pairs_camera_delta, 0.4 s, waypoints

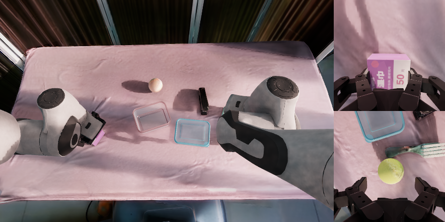R 257 77 774, 0 40 92, 42 -83 36, 85. L -297 94 854, 1 39 92, -47 81 -34, 56. Camera 846, -1 -40 -92

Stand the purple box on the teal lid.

R: position x=-2 y=+25 z=+58 rotation rx=+0.0 ry=+0.1 rz=+0.0 grip=+1 | L: position x=+0 y=+2 z=+1 rotation rx=-0.3 ry=+0.1 rz=-0.1 grip=-1
